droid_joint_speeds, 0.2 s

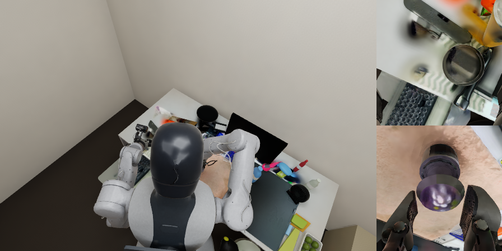R joints 30 -82 -63 -97 -7 -19 28, 371 -127 88, 1 0 -100, 98 19 1, 49. L joints 88 -84 -92 -126 78 -7 -64, 459 241 231, 80 -12 -58, -16 -99 -2, 121. Camera -171 -49 1332, 57 3 -82, 9 -100 3

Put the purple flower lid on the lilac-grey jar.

[-0.15, -0.05, -0.02, 0.13, -0.03, 0.02, -0.02, 0.94, 0.00, 0.00, 0.00, 0.00, 0.00, 0.00, 0.00, 0.00]
